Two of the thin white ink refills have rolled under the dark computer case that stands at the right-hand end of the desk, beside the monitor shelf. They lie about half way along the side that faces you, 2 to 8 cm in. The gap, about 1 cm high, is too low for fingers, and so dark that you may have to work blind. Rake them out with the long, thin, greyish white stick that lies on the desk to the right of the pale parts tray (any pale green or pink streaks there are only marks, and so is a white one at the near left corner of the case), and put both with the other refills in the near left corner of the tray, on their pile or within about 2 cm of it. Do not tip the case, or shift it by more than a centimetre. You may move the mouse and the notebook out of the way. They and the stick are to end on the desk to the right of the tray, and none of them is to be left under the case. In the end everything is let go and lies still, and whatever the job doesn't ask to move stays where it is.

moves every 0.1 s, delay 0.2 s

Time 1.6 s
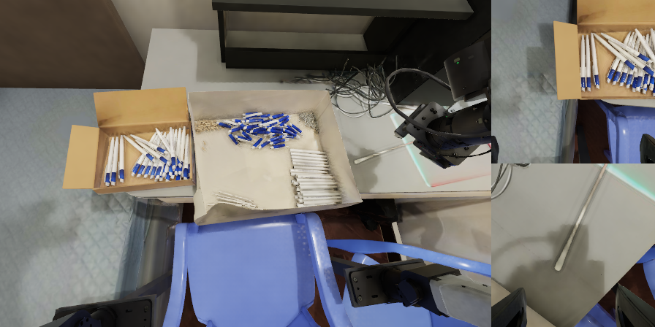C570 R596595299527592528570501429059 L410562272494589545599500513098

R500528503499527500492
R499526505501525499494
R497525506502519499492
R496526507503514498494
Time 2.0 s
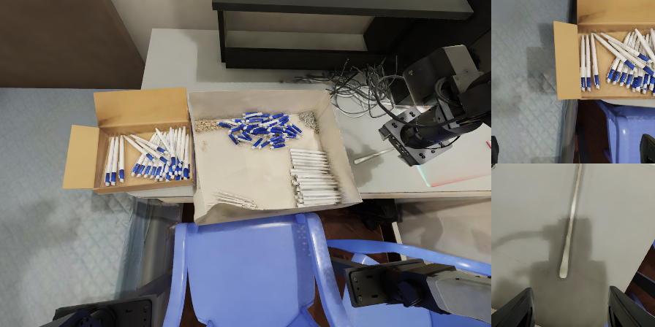C570 R594606302531593518546501411047 L410562272494589545599500513098

R497528503501509498491
R498528501500506497493
R499524499499504497500
R500518499499502497500
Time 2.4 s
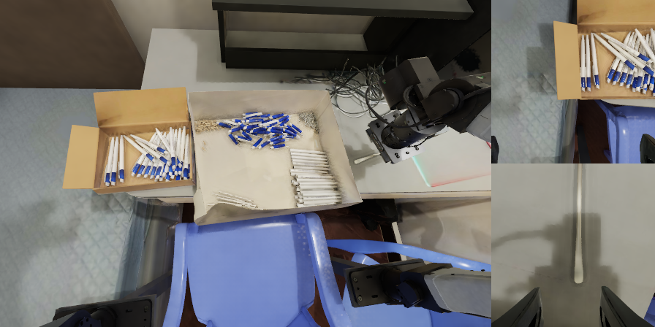C570 R592613304531593517537504407038 L410562272494589545599500513098

R501514497498501496494
R503513495498501496494
R503513492497501496500
R504512491496501496500
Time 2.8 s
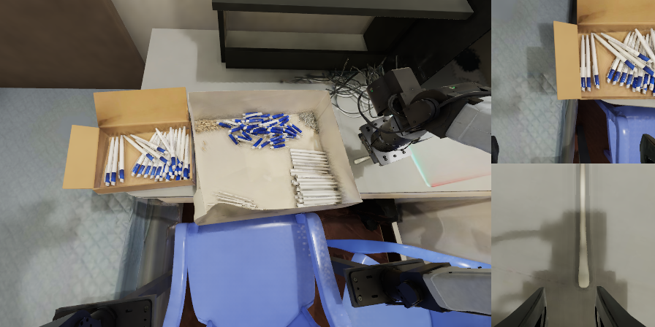C570 R590619305531593517536505407031 L410562272494589545599500513098

R505511492496501496500
R504511492495501496500
R505511491495501496500
R505508491495501496500
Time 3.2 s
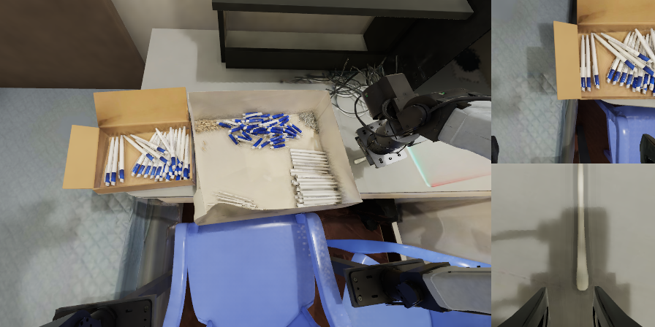C570 R590622304531594516535504407031 L410562272494589545599500513098

R504506491496500496500
R504504492497500496500
R504503492497500496500
R505503492496500496500
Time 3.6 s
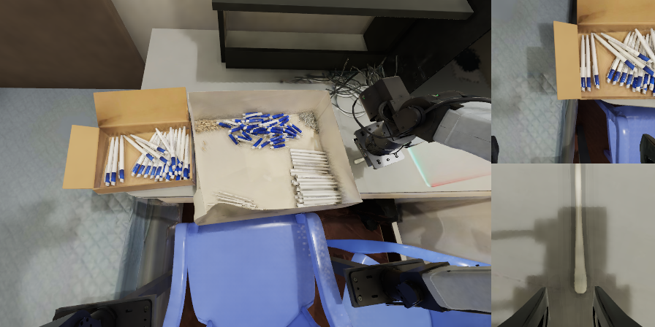C570 R590623304532594515535503406031 L410562272494589545599500513098

R505502493497501496500
R505502493497501496500
R505502493497500496500
R505502493496500496500
R505502492496500496500
R505502492496500496500
R505502492496500496500
R505502492496500496500
R505502492496500496500
R505502492496500496500
R504502493497500497500
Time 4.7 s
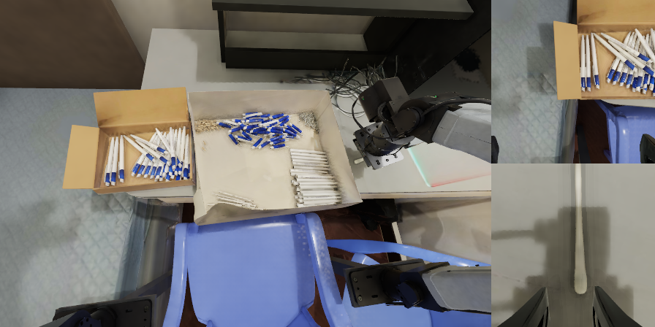C570 R591624304532593515535503406031 L410562272494589545599500513098

R503501495498500498500
R502500496
R501500497
R501500497
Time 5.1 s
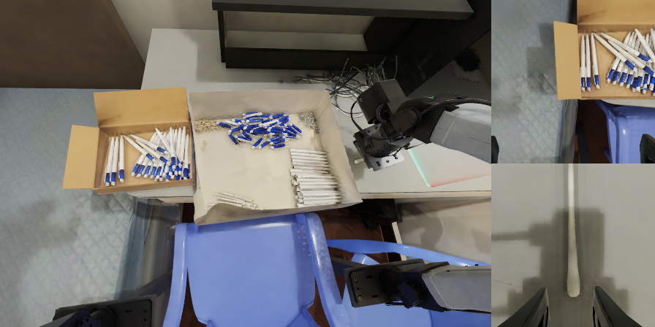C570 R591624303534593514535501406031 L410562272494589545599500513098

R501500497
R501500497
R501500497
R501500497
R501500498
R501500498
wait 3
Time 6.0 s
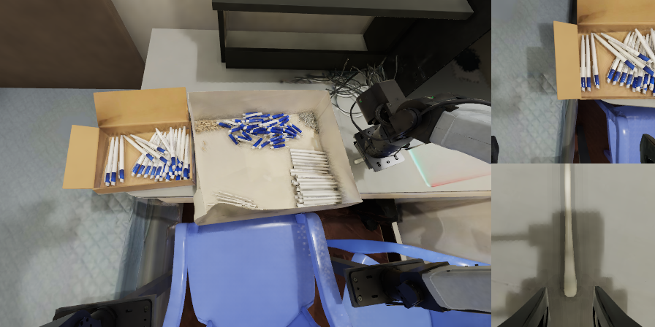C570 R591624302535593513535500406031 L410562272494589545599500513098

hold
R501503500
R502506501
R502505502
R503507504
R503507506
R503507505
R502508506
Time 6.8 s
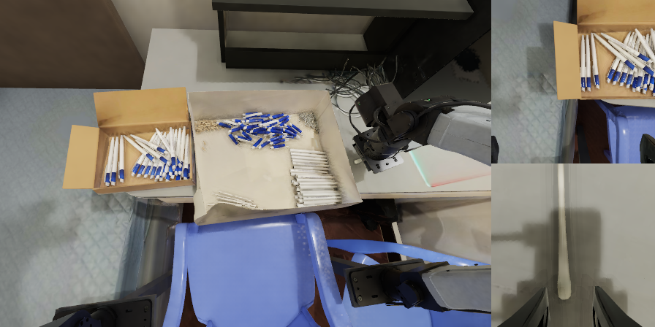C570 R592626301535593512535498406031 L410562272494589545599500513098

R502508506
R502508506
R502509505
R502509505
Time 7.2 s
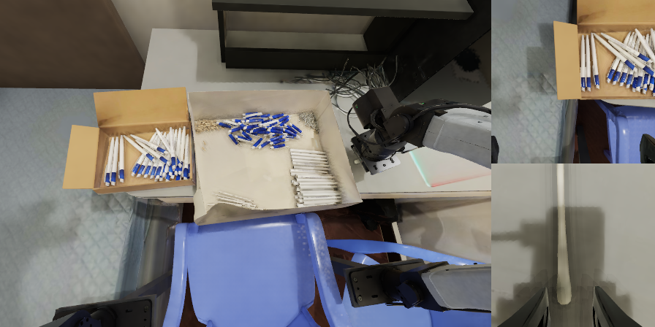C570 R592628301535593512535498406031 L410562272494589545599500513098

R502509505
R502509506
R502509506
R502509506
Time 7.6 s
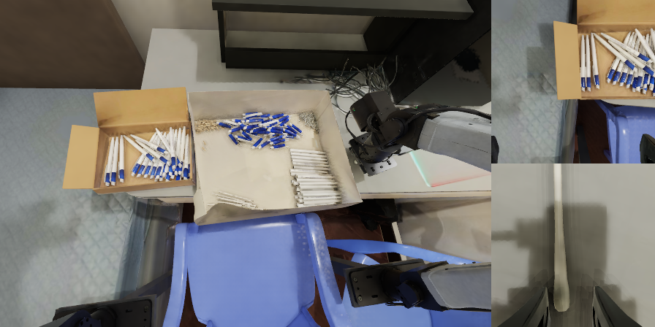C570 R592631301535593511535498406031 L410562272494589545599500513098

R502509506
R502509506
R500500500500500500500
R500500500
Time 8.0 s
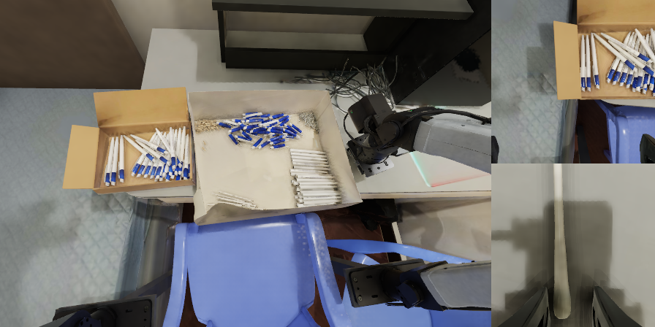C570 R592633301535593512535499406031 L410562272494589545599500513098

hold
hold
R501500500500500500469
R501500500500500500469
R501501500500500500489
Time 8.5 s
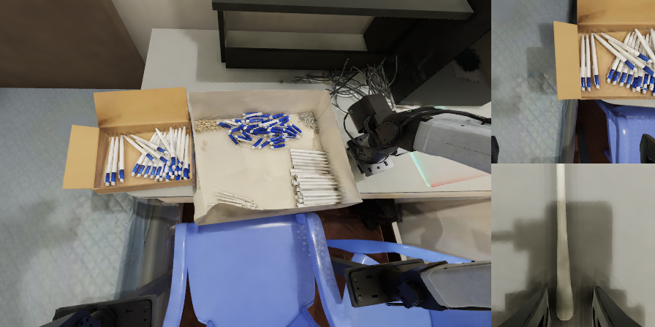C570 R592633301536593513535499406011 L410562272494589545599500513098

R501501500500500500491
R501501500500500500491
R501500500500500500491
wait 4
R505485501501498501491
R510470502502495501491
R514468500503488502491
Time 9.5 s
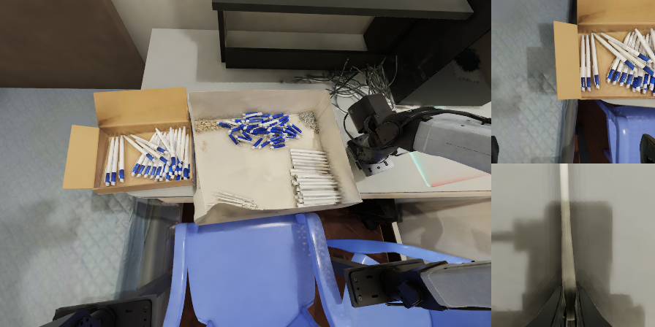C570 R592633301536593512536499407010 L410562272494589545599500513098

R516469500505482503491
R517480495504476503491
R516491490502472502491
R516496490501470503491
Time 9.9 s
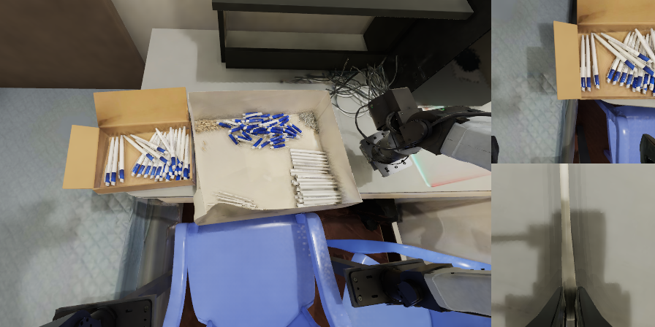C570 R597625299535592517544500410010 L410562272494589545599500513098

R515495493503469503491
R515494495504468504491
R514495496505467504491
R513496496505467504491
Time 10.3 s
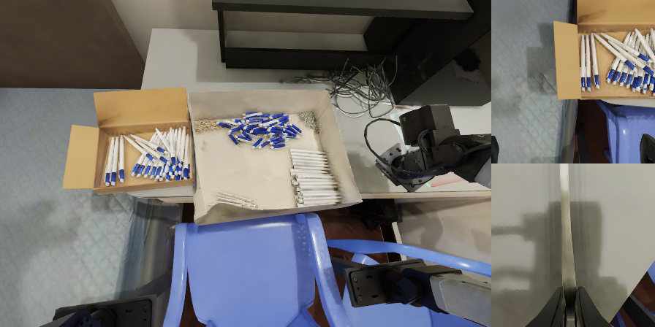C570 R606626290528594520566497425010 L410562272494589545599500513098

R510496498505468503491
R506495503505473503491
R503495505506476502491
R502495506506479502491
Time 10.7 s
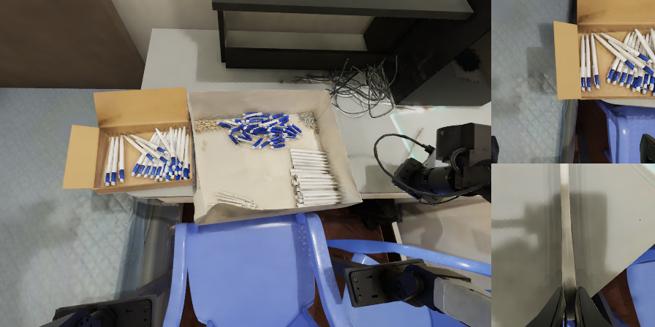C570 R613627284520595524582497443010 L410562272494589545599500513098

R502495505507482502491
R502494507507484501491
R501494508507486501491
R501494507506487501491
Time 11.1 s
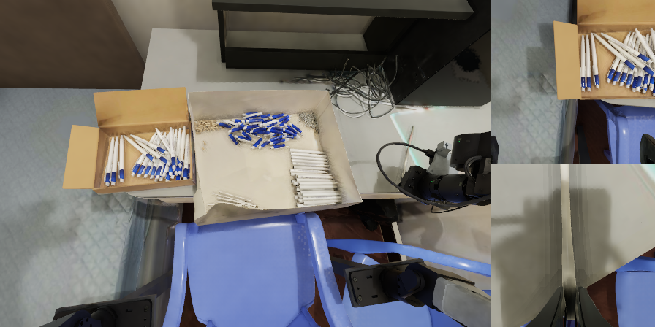C570 R615628282516595525589497454010 L410562272494589545599500513098

R502495506506488501491
R501495505506489500491
R499495507506491501491
R497494508506493501491
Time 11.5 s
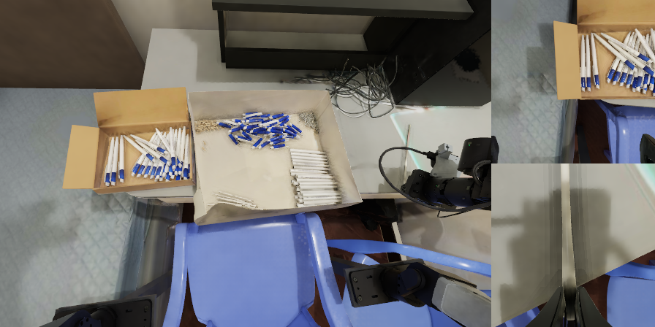C570 R617628281515595527592497462010 L410562272494589545599500513098

R496494510506494502491
R496494509506496502491
R497494509506497502491
R497494509506497502491
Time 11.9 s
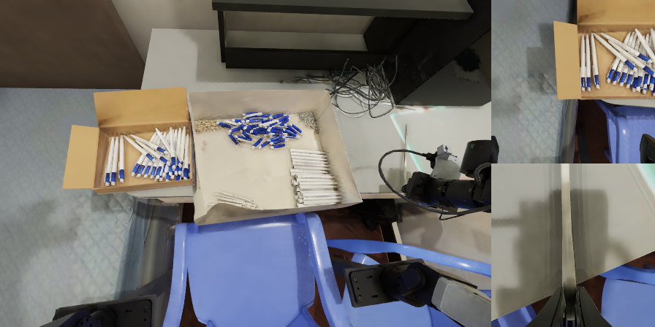C570 R617628280514595527594496466010 L410562272494589545599500513098

R497494509506497502491
R497494509506497502491
R497494509506498502491
R497494509506498502491
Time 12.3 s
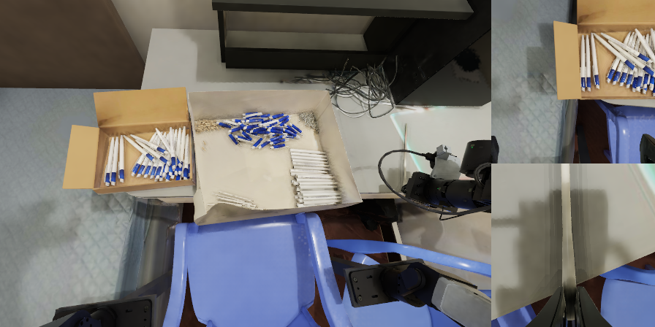C570 R617628280514595527594496467010 L410562272494589545599500513098

R497494509506498502491
R497494509506498502491
R497494509506498502491
R498494509505498502491
R499495508505499501491
R500496506503499500491
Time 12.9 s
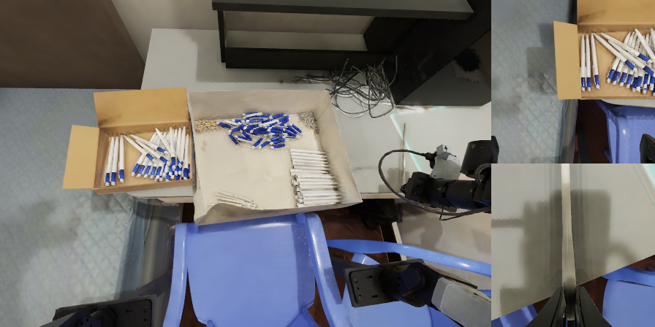C570 R616628281512595530595498468010 L410562272494589545599500513098

R501497505
R501497504
R501497504
R501497504
R501497504
R501497504
R501497504
R501498504
R501498503
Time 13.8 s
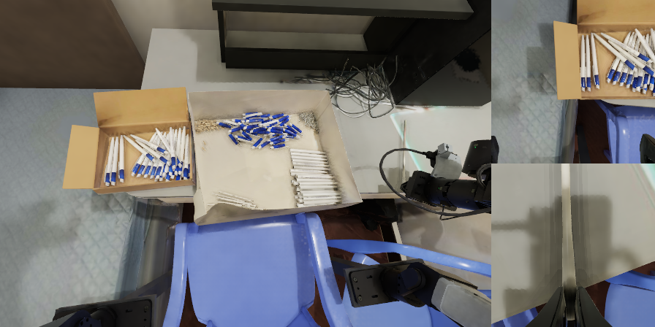C570 R616627282511594531595499469010 L410562272494589545599500513098

R501498502
R501499502
R501499502
R503503507497500502507
R504508512493500503500
R507507521492500503500
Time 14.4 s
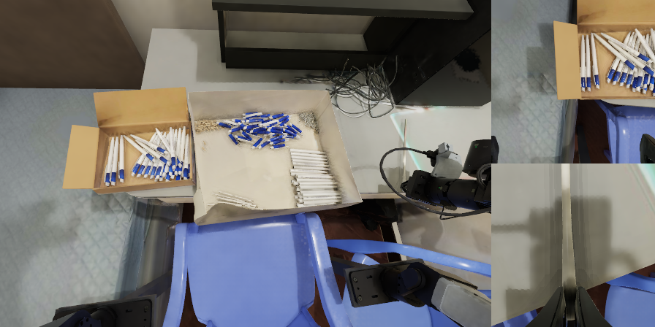C570 R616627282511594531595499469010 L410562272494589545599500513098

R509503526494500502500
R509501526496500501500
R508501523497500501500
R507502523497500501500
